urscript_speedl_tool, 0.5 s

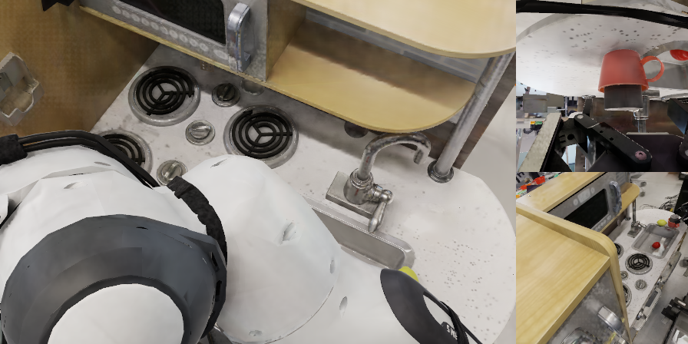R 212 848 242, 9 55 83, -99 -1 11, 88. Camera 906, 0 87 49, 100 0 0

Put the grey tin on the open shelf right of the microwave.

speedl(in_tool([-0.001, -0.002, -0.001, 0.00, 0.00, 0.00]), a=5)
rq_move(0)
